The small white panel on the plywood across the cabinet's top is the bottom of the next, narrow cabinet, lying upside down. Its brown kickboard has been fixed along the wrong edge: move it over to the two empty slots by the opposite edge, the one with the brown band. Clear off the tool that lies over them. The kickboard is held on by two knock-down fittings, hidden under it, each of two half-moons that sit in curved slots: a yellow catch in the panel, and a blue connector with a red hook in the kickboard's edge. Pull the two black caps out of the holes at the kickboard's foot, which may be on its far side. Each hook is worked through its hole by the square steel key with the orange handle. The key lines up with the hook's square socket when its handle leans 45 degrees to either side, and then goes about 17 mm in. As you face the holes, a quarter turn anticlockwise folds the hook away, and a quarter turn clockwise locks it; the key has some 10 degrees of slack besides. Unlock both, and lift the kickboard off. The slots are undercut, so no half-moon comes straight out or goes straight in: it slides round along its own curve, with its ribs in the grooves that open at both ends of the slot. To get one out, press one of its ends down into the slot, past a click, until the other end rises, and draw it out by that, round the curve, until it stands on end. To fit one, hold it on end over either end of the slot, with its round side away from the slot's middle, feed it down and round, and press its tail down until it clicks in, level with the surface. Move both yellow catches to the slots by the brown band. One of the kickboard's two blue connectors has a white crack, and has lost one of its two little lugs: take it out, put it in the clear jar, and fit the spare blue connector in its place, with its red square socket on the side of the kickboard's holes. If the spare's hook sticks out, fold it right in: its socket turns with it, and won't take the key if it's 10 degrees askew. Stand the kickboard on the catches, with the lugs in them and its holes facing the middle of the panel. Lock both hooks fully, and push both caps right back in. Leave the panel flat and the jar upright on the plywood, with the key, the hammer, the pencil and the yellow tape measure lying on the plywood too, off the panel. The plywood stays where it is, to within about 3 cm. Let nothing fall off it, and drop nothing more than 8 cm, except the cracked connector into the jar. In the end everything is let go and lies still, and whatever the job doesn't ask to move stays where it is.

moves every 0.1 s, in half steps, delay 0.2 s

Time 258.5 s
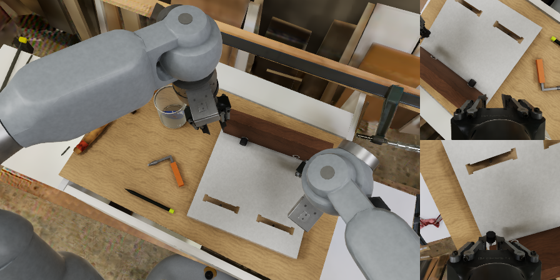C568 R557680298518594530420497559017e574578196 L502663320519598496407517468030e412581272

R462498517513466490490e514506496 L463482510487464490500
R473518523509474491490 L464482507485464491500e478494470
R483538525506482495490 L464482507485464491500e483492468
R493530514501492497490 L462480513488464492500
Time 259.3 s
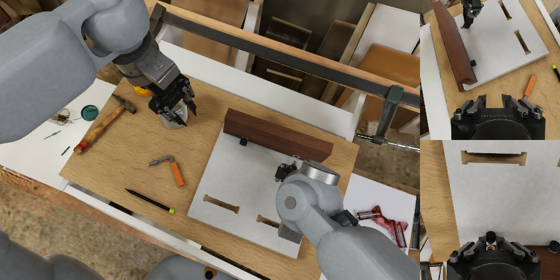C568 R549685304516589543407500536017e576580199 L488655324536593491438516423030e401581263

R501496502 L462482508486464493500
R501496502 L464482507487464490500
R501496502e509506500 L464482507487464490500
Re510506502 L478490505491480495500
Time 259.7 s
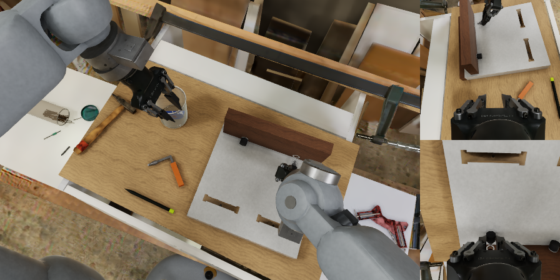C568 R549685304516589543407500536017e576580199 L481652326544590491461510409030e397581258

L482492504494484496500
L480490505491478495500
L476488506490478493500
L486494504494488496500
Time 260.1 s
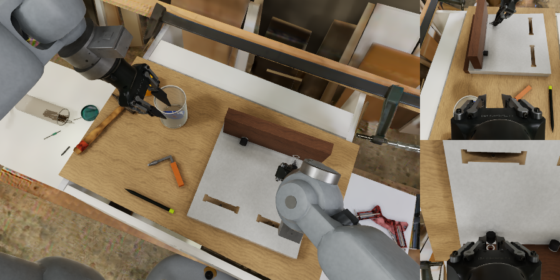C568 R550685304516589542407500536017e577580199 L476650327548587493477505403030e393582255

L488494503497490497500e502494486
L489492500497488497500e503494481
L486492502497486497500
L486494502494486496500
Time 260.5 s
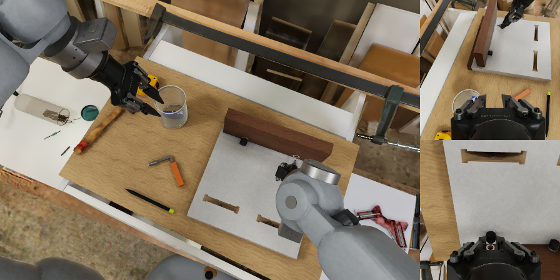C568 R549685304516589543407500536017e577580199 L473648328551586495486502401030e392582252

L486492504494486496500
L490494502497490497500
L496496502
hold
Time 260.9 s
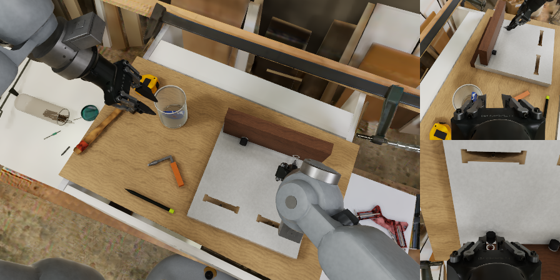C568 R550685304516589543407500536017e577580199 L471647328554584496495499400030e391582250

hold
hold
R501504508504498500490
R504508514506498499490
R503510512
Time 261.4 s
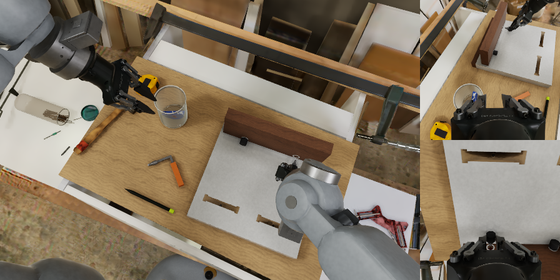C568 R550684305516588544407499536017e577581200 L471647328554584497495499400030e390583250

R506506513
R506502513
R507502510
R505504511
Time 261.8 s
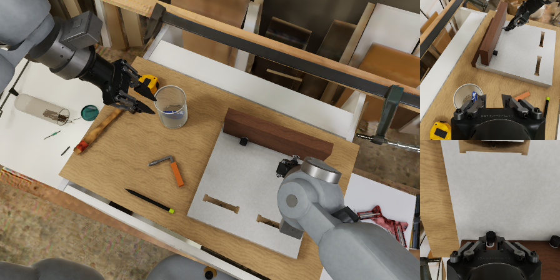C568 R551685308516588546407499535017e578581201 L471647328554584497495499400030e390583250

R505504511
R505502511
R506500513
R504500509
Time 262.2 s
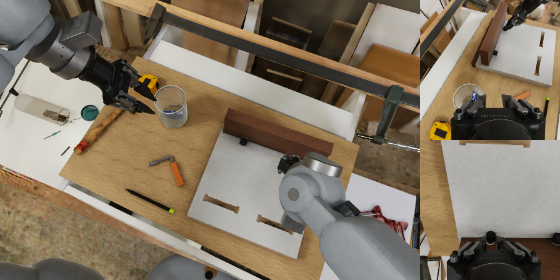C568 R551686310516588545406499535017e578582203 L471647328554584497495499400030e390583250

R502498505
hold
hold
hold
